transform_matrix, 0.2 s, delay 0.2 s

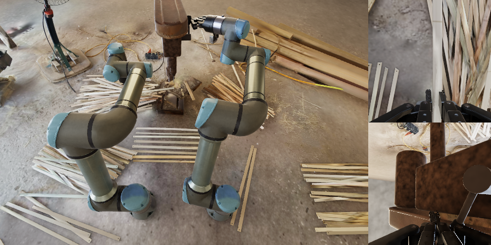R 809 -25 586, 63 75 -21, -76 65 1, 0. L 611 338 229, 0 0 -100, 98 22 0, 13. Camera -167 9 1072, 55 -2 -83, 1 -100 3
right matrix: -0.141 -0.763 0.630 0.809 -0.156 0.646 0.747 -0.025 -0.978 0.007 -0.210 0.586; gripper: 0.000
left matrix: -0.218 0.976 -0.001 0.611 0.976 0.218 0.002 0.338 0.002 0.000 -1.000 0.229; gripper: 0.013

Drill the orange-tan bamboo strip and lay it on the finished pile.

right matrix: -0.141 -0.764 0.629 0.814 -0.156 0.645 0.748 -0.024 -0.978 0.007 -0.210 0.580
left matrix: -0.124 0.992 -0.002 0.611 0.992 0.124 0.002 0.338 0.002 -0.001 -1.000 0.232; gripper: 0.000
